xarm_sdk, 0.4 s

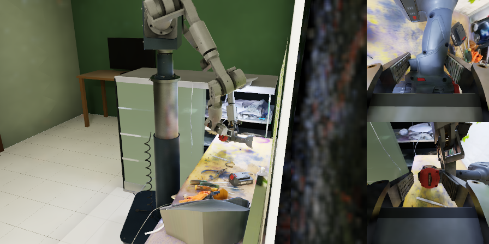R 316 -40 159, 26 82 -51, 95 -30 -1, 56. L 391 -10 110, 8 -56 -83, -36 -79 50, 63. Base. Camera 203 -1498 757, -7 94 -34, 100 7 0
right.set_servo_cartesian([316.0, -40.3, 159.2, -178.8, -59.3, 71.2])
right.set_gripper_position(587)
left.set_servo_cartesian([391.3, -9.8, 109.7, 149.1, -15.3, -15.5])
left.set_gripper_position(660)
base.move(0.0, 0.0, 0.0)

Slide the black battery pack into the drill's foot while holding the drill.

right.set_servo_cartesian([315.7, -40.7, 163.0, -178.6, -59.5, 71.0])
right.set_gripper_position(607)
left.set_servo_cartesian([391.0, -9.7, 109.6, 149.1, -15.3, -15.6])
left.set_gripper_position(232)
